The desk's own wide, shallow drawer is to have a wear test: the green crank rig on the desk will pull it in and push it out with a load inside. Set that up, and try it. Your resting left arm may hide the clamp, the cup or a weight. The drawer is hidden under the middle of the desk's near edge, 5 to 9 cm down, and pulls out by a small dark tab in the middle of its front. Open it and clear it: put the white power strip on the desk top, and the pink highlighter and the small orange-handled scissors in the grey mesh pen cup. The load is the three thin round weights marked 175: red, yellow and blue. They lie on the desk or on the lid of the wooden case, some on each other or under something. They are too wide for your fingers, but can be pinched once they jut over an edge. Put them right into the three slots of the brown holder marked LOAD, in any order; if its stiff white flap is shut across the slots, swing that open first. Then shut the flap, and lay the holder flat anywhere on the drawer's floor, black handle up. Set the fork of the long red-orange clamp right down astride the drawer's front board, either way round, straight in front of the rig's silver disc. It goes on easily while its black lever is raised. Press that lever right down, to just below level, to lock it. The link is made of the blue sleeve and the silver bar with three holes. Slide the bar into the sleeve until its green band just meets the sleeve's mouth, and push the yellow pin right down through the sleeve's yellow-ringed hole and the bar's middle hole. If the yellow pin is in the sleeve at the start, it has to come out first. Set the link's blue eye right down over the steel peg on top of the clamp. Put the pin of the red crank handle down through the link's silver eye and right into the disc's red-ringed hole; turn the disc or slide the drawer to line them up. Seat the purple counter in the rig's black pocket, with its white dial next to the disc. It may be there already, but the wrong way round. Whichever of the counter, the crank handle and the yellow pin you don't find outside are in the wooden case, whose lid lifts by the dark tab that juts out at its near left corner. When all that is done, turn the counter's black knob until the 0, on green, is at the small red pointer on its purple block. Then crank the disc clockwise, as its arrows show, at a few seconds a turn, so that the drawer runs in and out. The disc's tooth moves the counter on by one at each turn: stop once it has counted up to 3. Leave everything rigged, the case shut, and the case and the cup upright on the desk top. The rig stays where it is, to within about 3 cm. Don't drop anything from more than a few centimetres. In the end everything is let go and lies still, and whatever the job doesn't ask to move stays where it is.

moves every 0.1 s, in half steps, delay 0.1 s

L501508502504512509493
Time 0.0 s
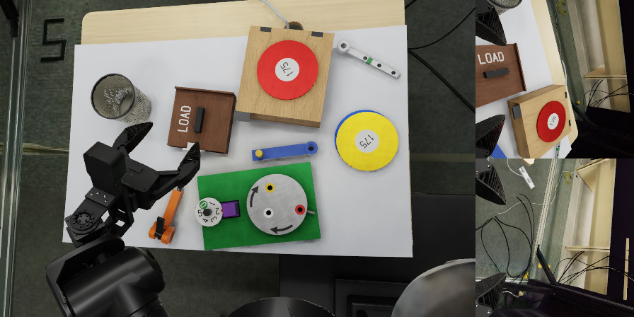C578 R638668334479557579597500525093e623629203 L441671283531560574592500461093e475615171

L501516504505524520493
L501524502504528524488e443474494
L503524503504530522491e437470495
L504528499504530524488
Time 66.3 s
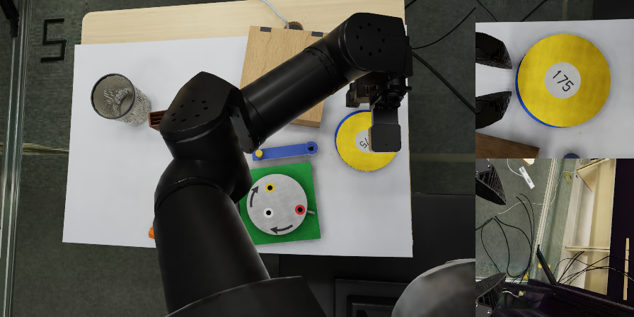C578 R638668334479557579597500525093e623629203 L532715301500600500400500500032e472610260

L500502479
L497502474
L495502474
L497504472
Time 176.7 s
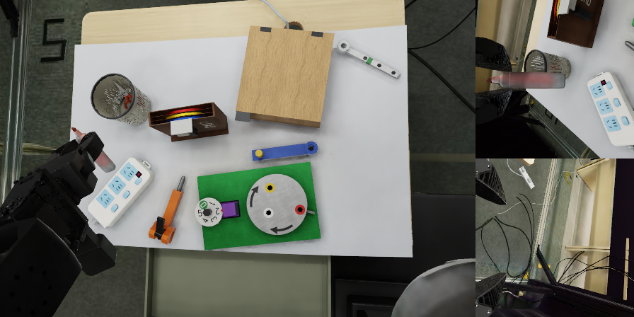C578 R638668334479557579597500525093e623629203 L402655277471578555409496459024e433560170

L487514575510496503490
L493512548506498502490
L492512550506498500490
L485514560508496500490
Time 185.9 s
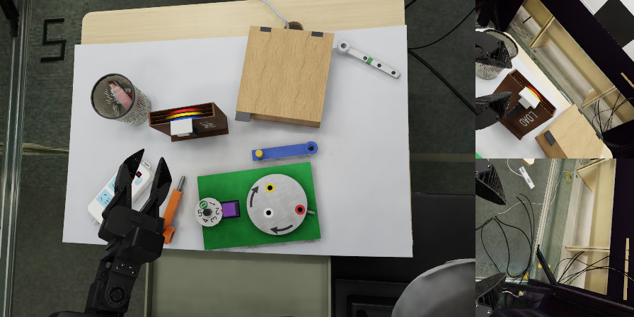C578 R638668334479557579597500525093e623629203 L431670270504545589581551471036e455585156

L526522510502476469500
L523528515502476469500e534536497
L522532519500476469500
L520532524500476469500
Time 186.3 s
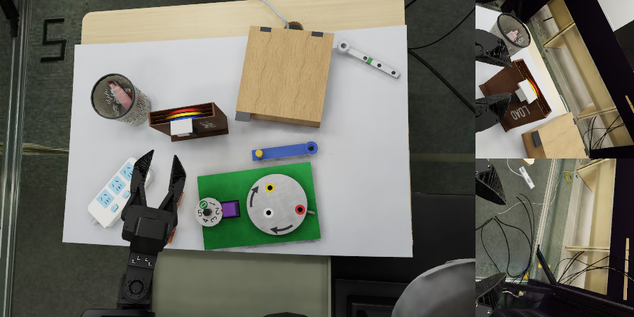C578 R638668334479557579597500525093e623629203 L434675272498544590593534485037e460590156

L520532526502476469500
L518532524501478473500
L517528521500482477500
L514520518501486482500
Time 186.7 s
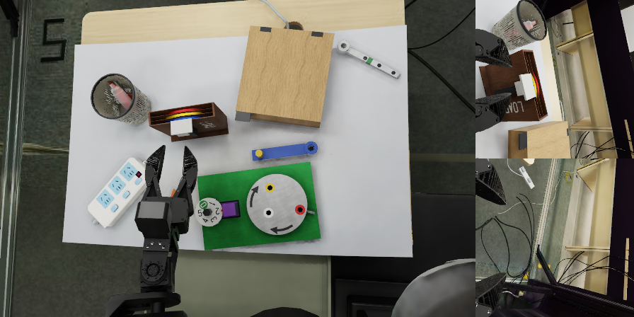C578 R638668334479557579597500525093e623629203 L437682276492545589599514501037e464596157

L507510510501492490500
L506510508501492490500
L506512510501492490500
L507512510501492490500e491504510
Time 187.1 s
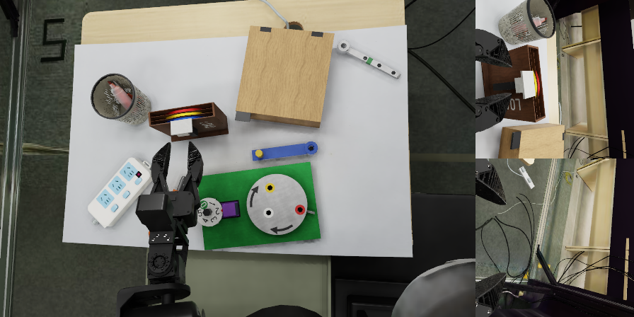C578 R638668334479557579597500525093e623629203 L439683278491545589600508506037e465598158

L504510507500492492500e487502509
L507510506500496494500
L507512506500494492500
L505512505500494492500
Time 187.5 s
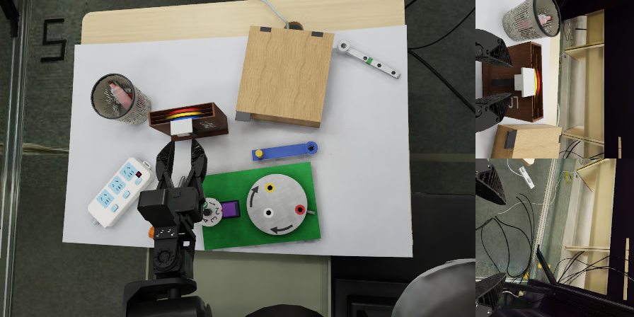C578 R638668334479557579597500525093e623629203 L439685279489545589599502511037e465599159

L503508503499496496500
L500504500
Le491498504
Le491498504
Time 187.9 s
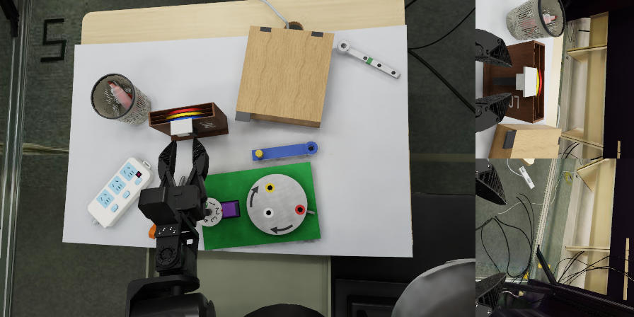C578 R638668334479557579597500525093e623629203 L439686280488546588599500513037e465600160

hold
hold
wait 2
L501520513
L500536521
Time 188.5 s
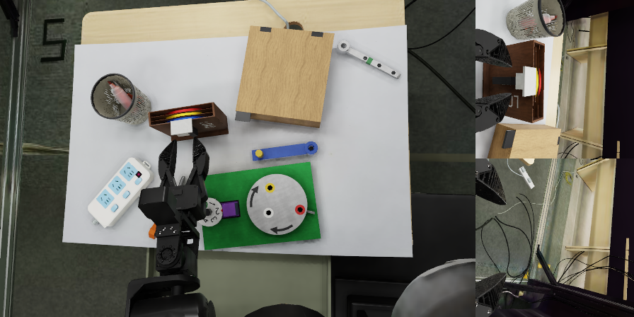C578 R638668334479557579597500525093e623629203 L439688280488546588599500513037e464601161

L501534525
L502518515
L501514513
L501518513
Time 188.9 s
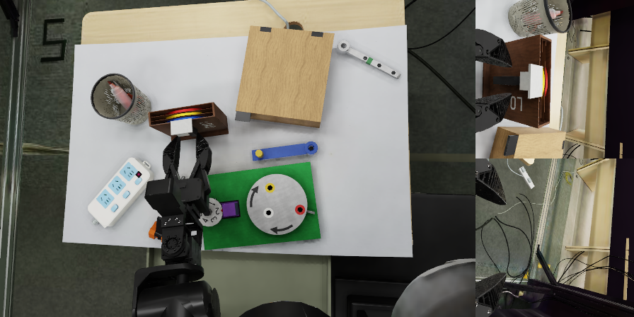C578 R638668334479557579597500525093e623629203 L439693283488546588599500513037e465605165

L500518515
L502510509
L502506507
L502508507
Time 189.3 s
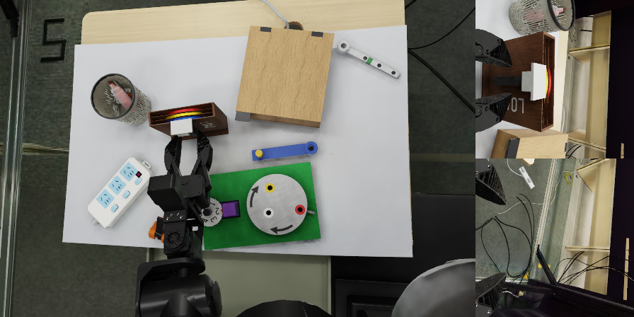C578 R638668334479557579597500525093e623629203 L439695285488546588599500513037e465608167

L502510509
L502510509e492506512
L502510509e490506512
L500508508
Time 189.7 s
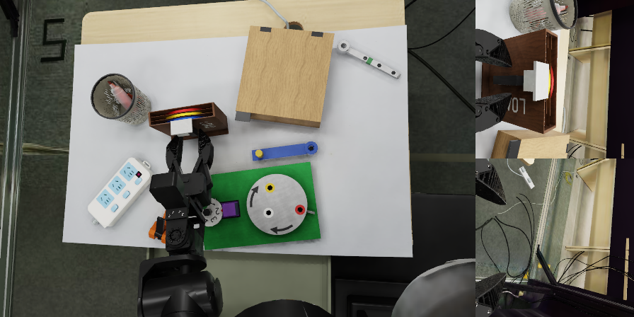C578 R638668334479557579597500525093e623629203 L439698286488546588599500513037e465609169

L500504506500500500463
L501500504502500501463
L499500502502500499473
L500500500501500498487
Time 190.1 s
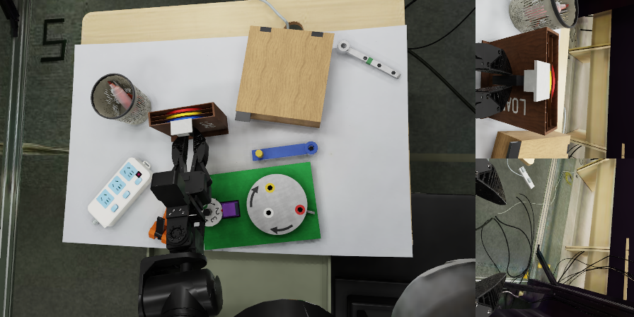C578 R638668334479557579597500525093e623629203 L439698287489545588599500513014e464609169

L501500502500500500487
L501500502500500500487
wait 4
L499462498
L499422496
L486404475495510509490
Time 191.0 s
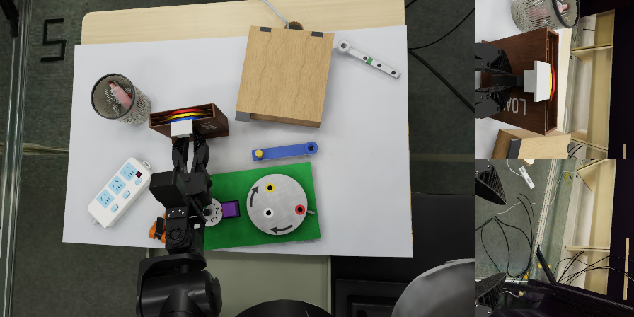C578 R638668334479557579597500525093e623629203 L439692283489549587599500512014e460601165

L478406461489520518490
L470424436481522522490
L470430429481524522490
L470430429481526522490e477390462
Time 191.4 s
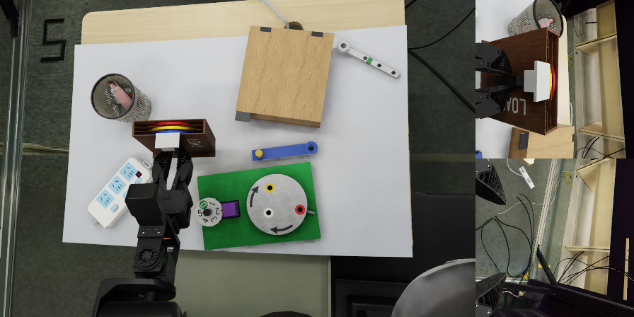C578 R638668334479557579597500525093e623629203 L435680271494558581599512498014e454584157

L470432429479526523490e488392468
L468430429481524522490
L468430429481524522490
L469434427479524523490
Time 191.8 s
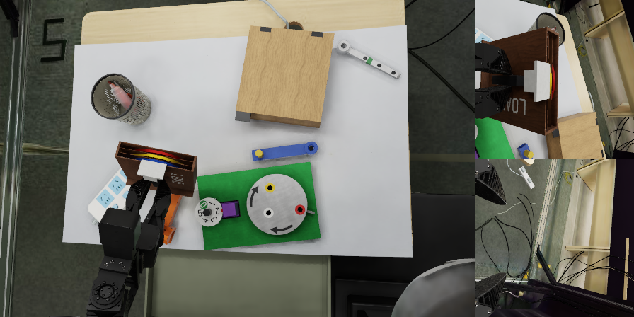C578 R638668334479557579597500525093e623629203 L429669255499570571594525477014e452562152

L471434427479524523490
L471436427479524521490
L469436427479524521490
L471446432481522522490e532426497
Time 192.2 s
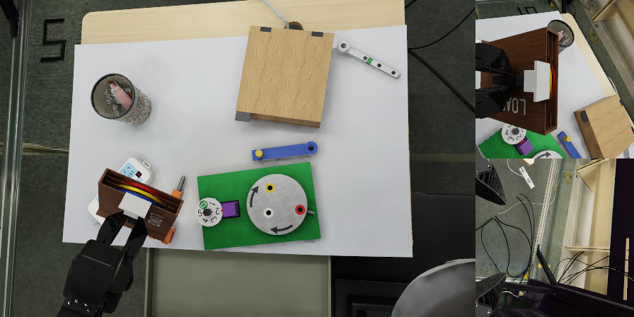C578 R638668334479557579597500525093e623629203 L423657236498582557583533455014e456541150

L476458437482520520490e530440498
L484470460488514513490
L488484461485518515490
L491496452482522518490
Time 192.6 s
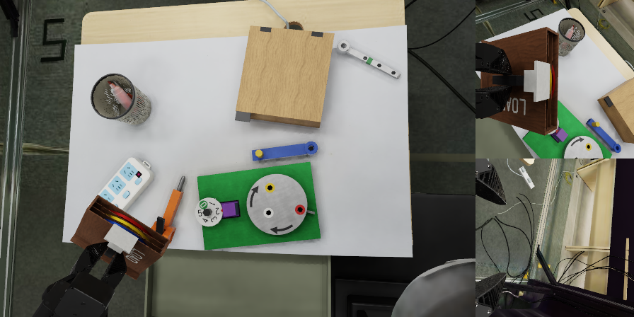C578 R638668334479557579597500525093e623629203 L420653225495588547571536440014e459531151

L495512451478522519490
L499524460478524521490
L509542469478526519490
L514554471479524517490
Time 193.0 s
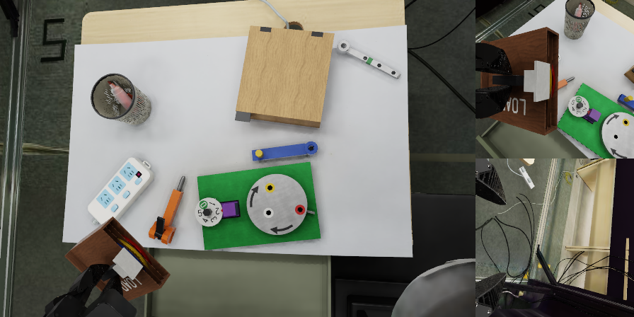C578 R638668334479557579597500525093e623629203 L418658217488593534556535425014e457529153

L518562474481522517490
L521564477481522515490
L518544488487514509490
L518546488487514509490
